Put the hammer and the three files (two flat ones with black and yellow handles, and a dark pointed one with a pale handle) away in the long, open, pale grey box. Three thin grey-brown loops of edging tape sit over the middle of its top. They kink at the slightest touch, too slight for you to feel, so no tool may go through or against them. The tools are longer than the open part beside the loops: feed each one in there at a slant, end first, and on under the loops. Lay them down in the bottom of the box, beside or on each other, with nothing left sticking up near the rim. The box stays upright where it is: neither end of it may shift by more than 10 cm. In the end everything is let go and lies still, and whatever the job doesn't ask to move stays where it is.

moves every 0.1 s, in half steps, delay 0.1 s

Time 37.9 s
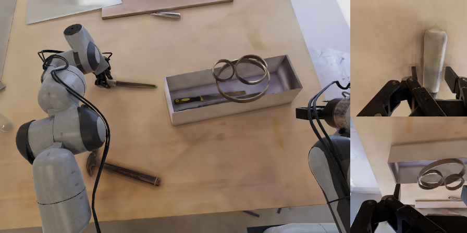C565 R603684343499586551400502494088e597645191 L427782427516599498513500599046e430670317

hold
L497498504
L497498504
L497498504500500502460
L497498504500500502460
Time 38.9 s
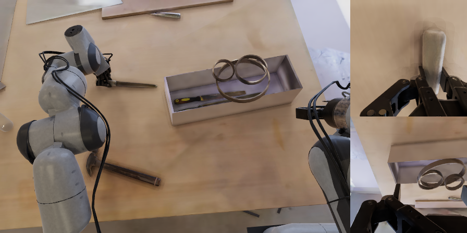C565 R603684343499586551400502494088e597645191 L427782427516599498513500599025e430670317

L498466502
L498430502
L500398498
L506358489496500503490
L513330480495498505490
L525316463495494509490
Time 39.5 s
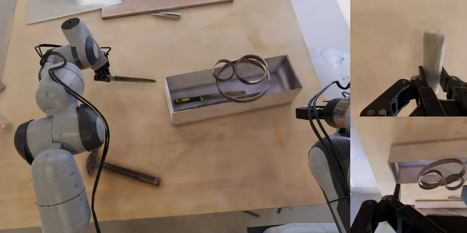C565 R603684343499586551400502494088e597645191 L428768429516599500514498599025e432665315

L535314450494492515490
L550322428491488521490
L560330413488486527490
L573344395488482533490
L578354385489480537490
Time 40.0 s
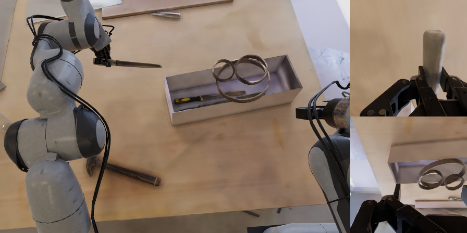C565 R603684343499586551400502494088e597645191 L438736425508600500509499600025e438649306

L588376372489478541490
L595392363488476545490
L598416358488474547490
L598432358487474549490
L588450368488476547490
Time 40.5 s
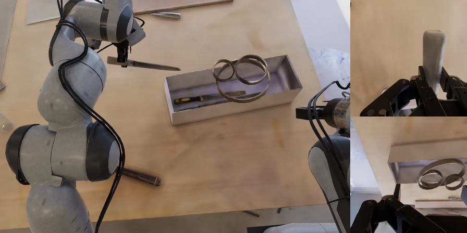C565 R603684343499586551400502494088e597645191 L461718406486599493497506600025e449636294

L576462381490476543490
L558470401493480539490
L544474415494482533490
L527476433494484527490
L515476446495486524490
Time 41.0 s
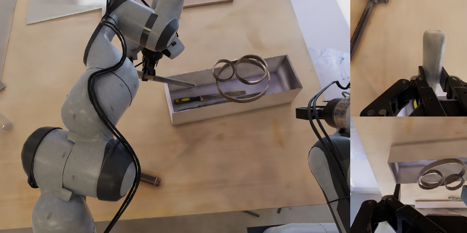C565 R603684343499586551400502494088e597645191 L477715389468594485487511598025e458633288

L499476464498490518490
L489478478500492514490
L485478488501494510490
L483478490501494510490
L483478490501496510490
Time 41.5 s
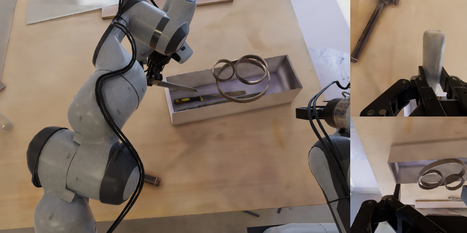C565 R603684343499586551400502494088e597645191 L479715386465592483484512598025e459633287

L483478490501496510490
L485478490501496508490
L485478490501496508490
L485478490501496508490
L485478490501496508490
L485478490501496508490
L485478490501496508490
L487480490501496508490
L493484493501496506490
L499490496
L500496498
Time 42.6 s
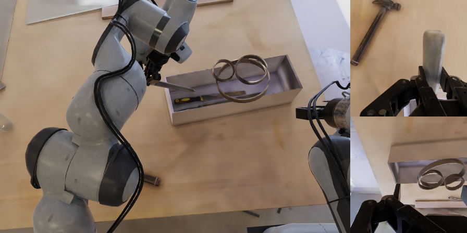C565 R603684343499586551400502494088e597645191 L477712385462591483482511598025e459632287

hold
hold
hold
hold
hold
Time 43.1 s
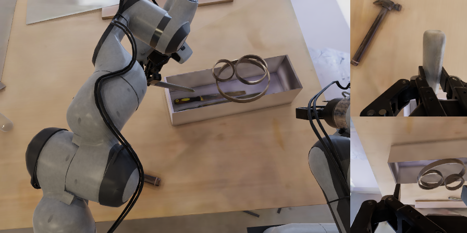C565 R603684343499586551400502494088e597645191 L477712385461591483481511598025e459632287

hold
hold
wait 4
L510518503
L518536504498500498490
L531564508
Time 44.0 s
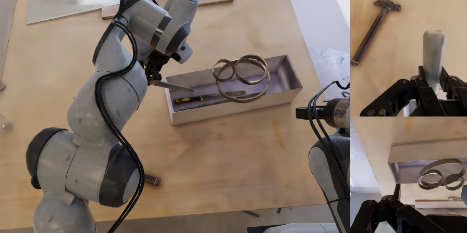C565 R603684343499586551400502494088e597645191 L478713385461590483481511598025e460633287

L543590514497500496490
L556606520497500494490
L564612523499500492490
L571606526500498488490
L579596527500498486490
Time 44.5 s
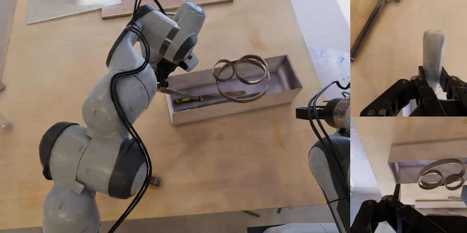C565 R603684343499586551400502494088e597645191 L484728386460590481482513597025e464638293

L587582526500496484490
L593574529500496484490
L597566529502496484490
L601562530502496484490
L603558530502496484490
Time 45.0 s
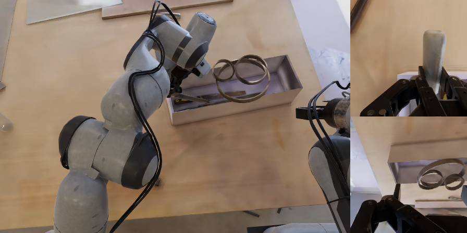C565 R603684343499586551400502494088e597645191 L498740388464591480482514597025e469646299

L603558530500496484490
L603558530500496482490
L601560530500494482490
L595564529503494478490
L591566530503492474490
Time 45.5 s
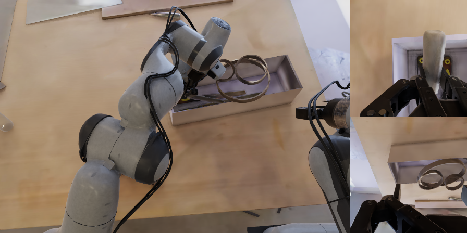C565 R603684343499586551400502494088e597645191 L514749391469593481483515597025e474656304

L579570529508492469490
L567570529511492463490
L553568523511490461490
L540566515510490459490
L529566506508492459490
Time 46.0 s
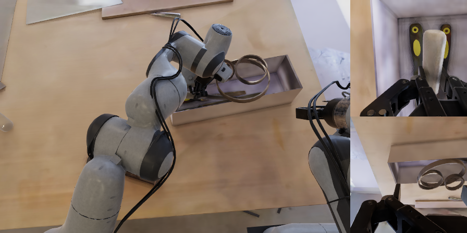C565 R603684343499586551400502494088e597645191 L525761397485598487483511598025e475661307

L526566499507492461490
L521560493505496464490
L520554488504496468490
L518540486502498472490
L516530486501498476490
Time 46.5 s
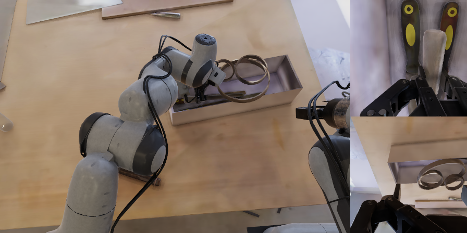C565 R603684343499586551400502494088e597645191 L528773399501600491481509598025e471661309

L512516485500500482490
L512508485500500486490
L510504487500500488514
L510500487500500488510
L508500487500500488510
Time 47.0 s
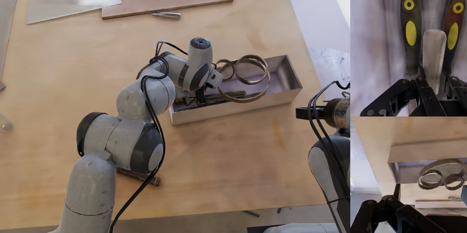C565 R603684343499586551400502494088e597645191 L529775398504600491481510598031e470661309

L508500489500500488500
L500484488499500490500
L496466487499500490500
L487426488503500490500
L480390485505500493500
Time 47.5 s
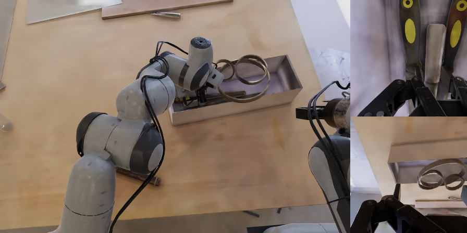C565 R603684343499586551400502494088e597645191 L529772399505600492482509598035e469658308

L469354478509500495500
L460334470510500497500
L438346449510504499500
L416370430508508499500
L382418400502514500500
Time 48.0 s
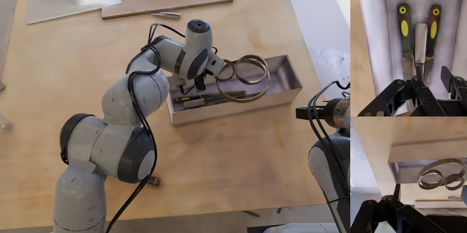C565 R603684343499586551400502494088e597645191 L524744400505600501483500598035e464644298

L359456378498518500500
L343484362496520499524
L340496356498522498524
L342504356503522496521
L346508354504524497513
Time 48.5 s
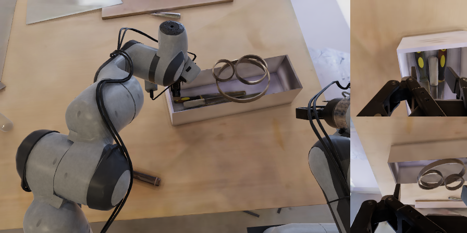C565 R603684343499586551400502494088e597645191 L498738383502600498495502600055e454628281

L348514357504524497500
L347520359506522497500
L347526363506522497500
L348530367508522499500
L350534369508522499500
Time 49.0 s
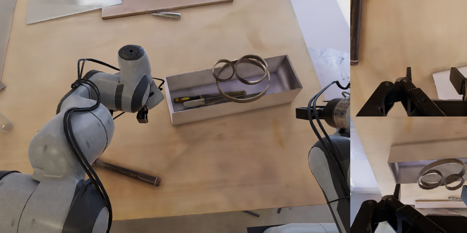C565 R603684343499586551400502494088e597645191 L470740362501600496511504599060e448620261

L354538372508522499500
L356538372508522497500
L355540374508522499500
L364548383510522499500
L375556391510520501500
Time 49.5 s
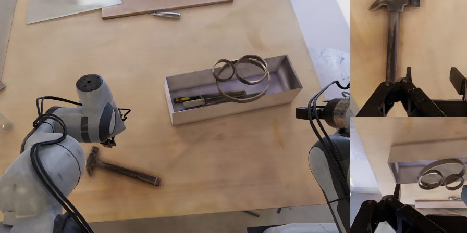C565 R603684343499586551400502494088e597645191 L443747342501600496524504597060e444617246

L405574413510518501500
L430590432508514503500
L459594456508510503500
L477594473506506503500
L488580484504504501500
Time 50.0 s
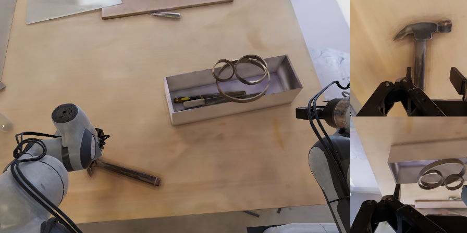C565 R603684343499586551400502494088e597645191 L430760331500600499531501595060e442617243

L489568490
L491548495
L493530495
L492518497
L494510497
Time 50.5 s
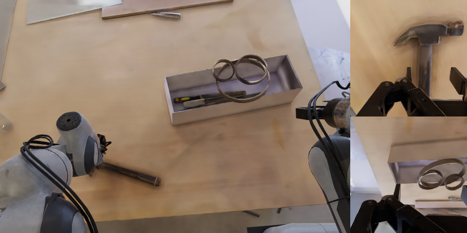C565 R603684343499586551400502494088e597645191 L430767330500600498532502595060e441618251

L494508497
L494508497
L494508497
L494508497
L495508495
L495508491
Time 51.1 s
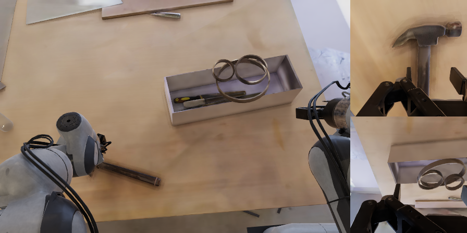C565 R603684343499586551400502494088e597645191 L430767330500600499532501595060e441618252

L497506492
L499504494
L499502496
hold
hold
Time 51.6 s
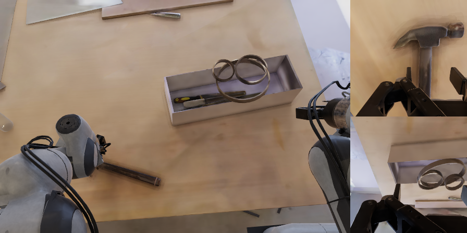C565 R603684343499586551400502494088e597645191 L429768330500600500532500595060e441618252

hold
hold
L500520498500500500484
L500538500500500500484
L500558500500500500488
L498572500
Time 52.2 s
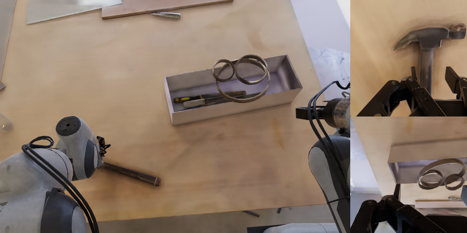C565 R603684343499586551400502494088e597645191 L429771329500600501532499595044e441618256

L498570502
L498564502
L499548506
L499534510
L500520514
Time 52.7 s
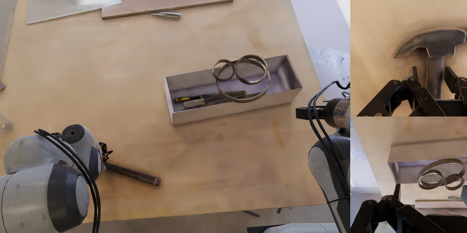C565 R603684343499586551400502494088e597645191 L428782328500600500532500595044e439621267

L500510514
L500504514
L502500514
L502500514
L502500512
L502500512500500500460
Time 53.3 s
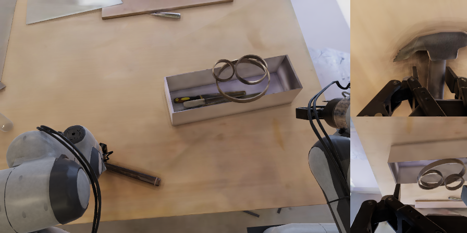C565 R603684343499586551400502494088e597645191 L428783328500600500532500595044e439622269

L502500512500500500460
L502500512500500500460
L503502508498500500468
L503504506498500500475
L503504506498500500475
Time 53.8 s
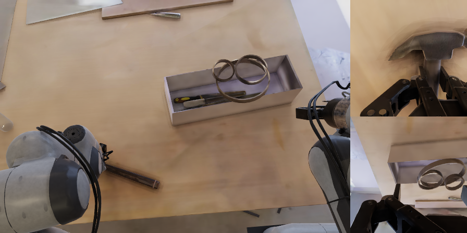C565 R603684343499586551400502494088e597645191 L428783329500600501532499595025e439621268

L503488506498500500475
L503472506
L508440513498498502490
L512408518500496502490
L528368544503488508490
L544340564506480515490
L562324583507472521490
